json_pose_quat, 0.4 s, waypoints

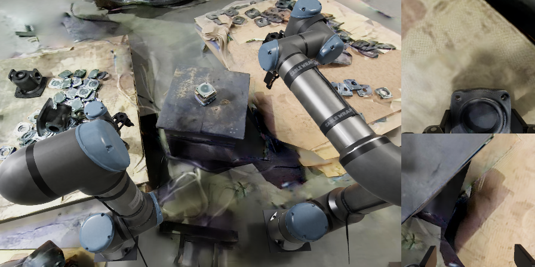R 513 -319 307, 0 0 -100, 57 -82 0, 87. L 407 376 10, 0 0 -100, -62 -79 0, 68. Camera -102 12 1011, 49 -2 -87, -5 -100 0
{"right": {"position": [0.513, -0.319, 0.307], "rotation": [0.002, -0.954, -0.301, 0.001], "gripper": 0.087}, "left": {"position": [0.407, 0.376, 0.010], "rotation": [0.000, -0.945, 0.327, 0.000], "gripper": 0.068}}

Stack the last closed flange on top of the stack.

{"right": {"rotation": [0.001, -0.954, -0.301, 0.001], "gripper": 0.088}, "left": {"position": [0.450, 0.300, 0.135], "rotation": [0.000, -0.916, 0.401, -0.002], "gripper": 0.053}}
